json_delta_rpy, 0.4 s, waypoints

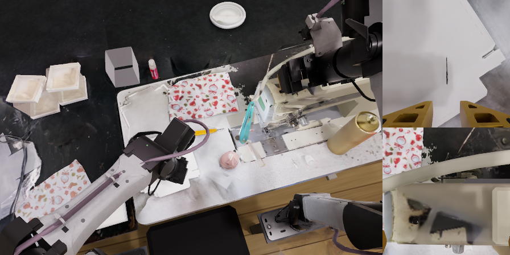R 278 -315 301, 47 0 -88, 1 -100 0, 94. L 211 37 83, 16 -9 -98, -55 -84 -1, 20. Camera 5 -2 780, 41 -5 -91, -25 -97 -5

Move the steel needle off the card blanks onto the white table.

{"right": {"position": {"x": 0.1, "y": 0.0, "z": 0.2}, "rotation": {"roll": 0.0, "pitch": -0.1, "yaw": 0.0}}, "left": {"position": {"x": 8.5, "y": -7.4, "z": -62.2}, "rotation": {"roll": -0.2, "pitch": 0.2, "yaw": -0.6}, "grip": 0.18}}
